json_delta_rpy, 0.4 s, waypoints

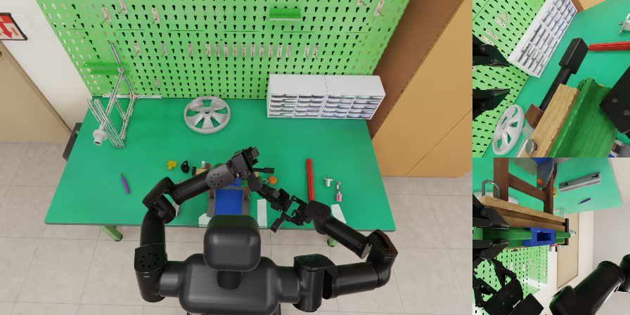R 435 -97 269, 52 86 0, 0 1 100, 18. L 575 -67 346, 72 -24 -65, -15 86 -48, 34. Camera -151 -29 1428, 54 2 -84, 4 -100 0

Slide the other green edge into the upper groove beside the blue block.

{"right": {"position": {"x": 0.2, "y": 15.1, "z": -0.1}, "grip": 0.13}, "left": {"position": {"x": 0.1, "y": 0.2, "z": 0.2}, "rotation": {"roll": 0.1, "pitch": 0.0, "yaw": 0.0}}}
